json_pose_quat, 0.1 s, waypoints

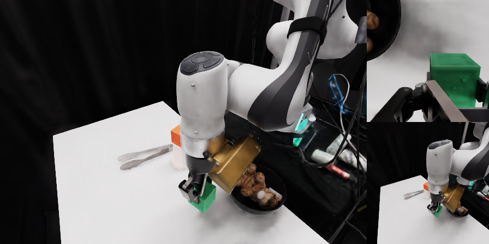R 506 128 124, -2 1 -100, 94 33 -1, 48. Camera 690 363 556, -41 -71 -57, -86 51 -3
{"arm": {"position": [0.506, 0.128, 0.124], "rotation": [0.010, -0.578, -0.816, 0.002], "gripper": 0.048}}

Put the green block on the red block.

{"arm": {"position": [0.503, 0.112, 0.172], "rotation": [-0.002, -0.574, -0.819, 0.003], "gripper": 0.008}}
